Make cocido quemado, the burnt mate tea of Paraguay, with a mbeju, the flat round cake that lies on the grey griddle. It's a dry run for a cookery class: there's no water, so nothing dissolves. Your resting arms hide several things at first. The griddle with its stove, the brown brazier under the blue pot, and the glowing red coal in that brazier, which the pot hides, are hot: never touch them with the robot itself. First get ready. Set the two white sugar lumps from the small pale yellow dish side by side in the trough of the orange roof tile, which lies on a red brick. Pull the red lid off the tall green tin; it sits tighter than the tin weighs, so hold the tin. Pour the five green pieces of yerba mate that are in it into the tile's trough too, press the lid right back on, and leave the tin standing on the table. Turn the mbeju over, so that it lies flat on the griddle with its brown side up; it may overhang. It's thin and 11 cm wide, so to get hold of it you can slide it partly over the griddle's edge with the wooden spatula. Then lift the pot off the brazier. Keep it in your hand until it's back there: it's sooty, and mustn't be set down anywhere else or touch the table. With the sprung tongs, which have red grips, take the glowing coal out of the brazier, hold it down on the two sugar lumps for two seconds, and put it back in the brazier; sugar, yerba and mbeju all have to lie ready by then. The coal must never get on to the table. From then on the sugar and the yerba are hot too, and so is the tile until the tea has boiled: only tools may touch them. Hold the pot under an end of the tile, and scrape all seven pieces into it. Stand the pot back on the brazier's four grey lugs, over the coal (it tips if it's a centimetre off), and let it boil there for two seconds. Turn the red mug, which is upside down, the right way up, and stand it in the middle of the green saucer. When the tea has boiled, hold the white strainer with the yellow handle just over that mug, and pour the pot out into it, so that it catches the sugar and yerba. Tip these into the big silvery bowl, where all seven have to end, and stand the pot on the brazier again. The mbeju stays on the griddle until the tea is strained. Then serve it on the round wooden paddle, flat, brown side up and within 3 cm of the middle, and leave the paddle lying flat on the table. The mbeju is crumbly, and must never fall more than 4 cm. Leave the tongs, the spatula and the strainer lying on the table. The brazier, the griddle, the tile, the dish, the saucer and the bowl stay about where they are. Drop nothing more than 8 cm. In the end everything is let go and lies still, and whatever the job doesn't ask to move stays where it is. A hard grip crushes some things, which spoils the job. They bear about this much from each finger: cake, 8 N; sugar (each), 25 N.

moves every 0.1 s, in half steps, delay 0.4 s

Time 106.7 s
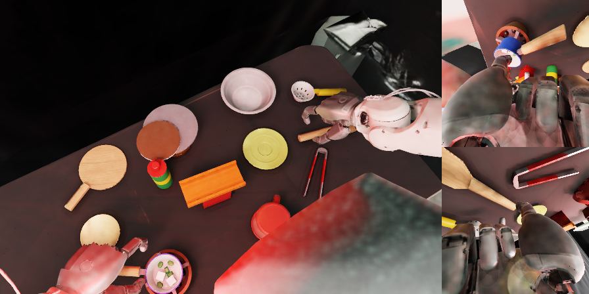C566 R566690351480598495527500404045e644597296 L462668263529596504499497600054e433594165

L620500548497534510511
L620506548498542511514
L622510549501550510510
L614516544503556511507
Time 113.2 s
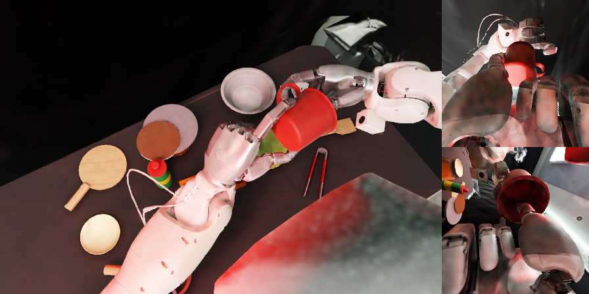C566 R537625332420500440554459427024e647592293 L534625319585511551478419554082e450631224

hold
hold
hold
hold
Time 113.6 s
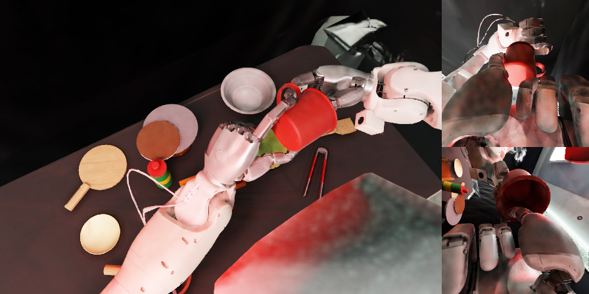C566 R537625332420499440554458427001e647593293 L534625319585511551478419554082e450631224

hold
L500500500500500500516
L500500500500500500516
L500500500500500500515
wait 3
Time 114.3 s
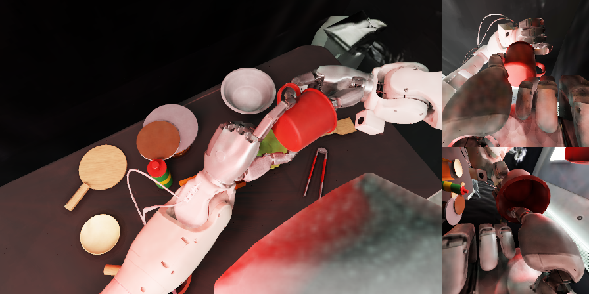C566 R537625331420499440554458427001e647593293 L534625319585511551478419554087e450631224

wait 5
R498506503510498492500 L483498490
R496510507519496483500 L466496480
R495520513530494473500 L449496472
R493532517535492467500 L441494465e478504443
R491540520537490464500 L448496470e483508446
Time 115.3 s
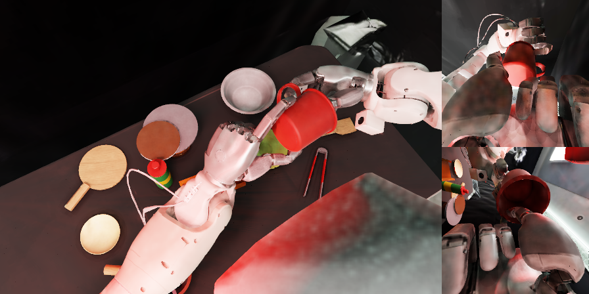C566 R537626332420501440554458427001e647592293 L533624319585511551478419554093e449631223

R488548521538490462500 L457500475
R486556524539490465500 L478500487
R486562524539490465500 L495500497
R486568524538490462500 L501500498
